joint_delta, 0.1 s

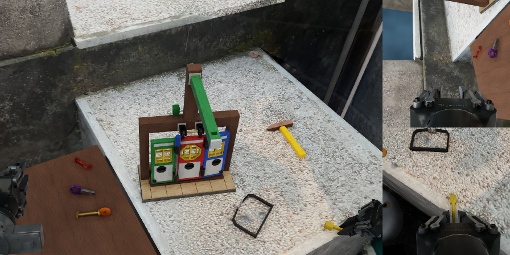R joints -151 -18 103 68 40 -14 -68, 521 -466 13, 25 43 -87, 86 -50 0, 18. L joints 97 63 -29 -129 -71 18 -46, 578 270 185, 94 0 -34, -34 0 -94, 36. Camera 2 3 869, 71 -10 -69, -7 -100 7

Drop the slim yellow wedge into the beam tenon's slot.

R498498500499503503502499 L500500500500500500500499
